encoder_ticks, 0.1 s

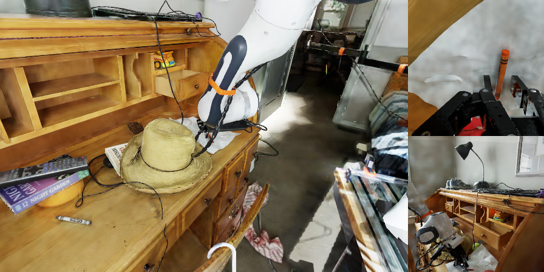R joints 9 44 -29 -118 37 179 12, 577 -302 18, 23 -36 -91, 85 53 0, 27. Camera 385 461 439, 24 -84 -48, -95 -31 6
2147,2553,1721,709,2466,4082,2181,27

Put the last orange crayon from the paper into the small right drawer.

2139,2554,1726,713,2461,4077,2165,26
